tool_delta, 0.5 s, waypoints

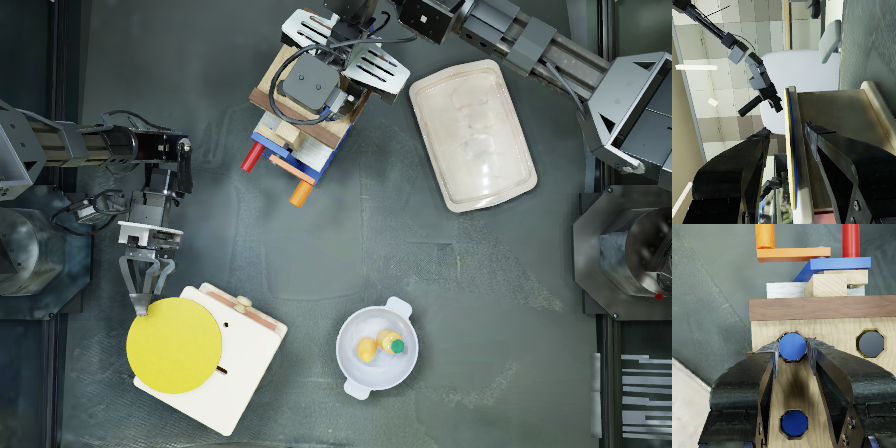R -9 700 193, -24 87 -44, -86 3 52, 20. L -255 740 -67, -16 -1 -99, 0 100 -1, 26. Camera 856, 0 100 6, 100 0 0

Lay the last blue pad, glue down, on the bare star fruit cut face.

R500500501500500499480 L490501503498501500499
